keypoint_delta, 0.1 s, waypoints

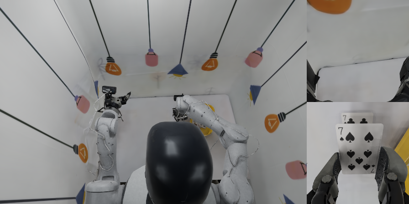R 163 1183 483, 0 100 9, 100 0 2, 50. L -221 919 536, 12 26 96, 99 -2 -12, 120. Camera 1258, -2 89 45, 100 2 0

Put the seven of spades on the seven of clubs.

R495554496507501498498500497
